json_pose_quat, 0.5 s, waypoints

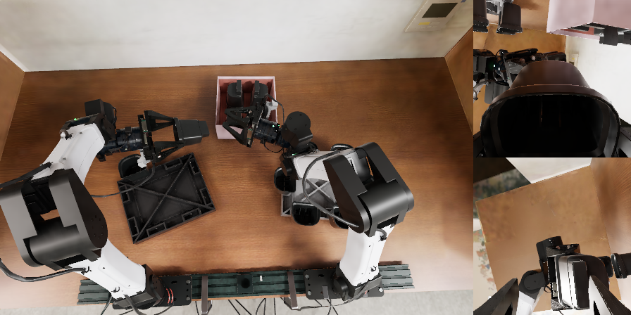R 419 36 191, 36 93 4, -23 13 -97, 47. L 383 171 191, 23 -94 -24, 96 26 -10, 76. Camera 66 22 794, 37 -1 -93, -4 -100 -1
{"right": {"position": [0.419, 0.036, 0.191], "rotation": [0.720, -0.659, 0.215, -0.039], "gripper": 0.047}, "left": {"position": [0.383, 0.171, 0.191], "rotation": [0.465, 0.453, 0.644, -0.404], "gripper": 0.076}}

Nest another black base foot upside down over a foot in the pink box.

{"right": {"position": [0.406, 0.060, 0.199], "rotation": [0.723, -0.664, 0.189, -0.009]}, "left": {"position": [0.380, 0.157, 0.209], "rotation": [0.458, 0.416, 0.650, -0.440], "gripper": 0.069}}
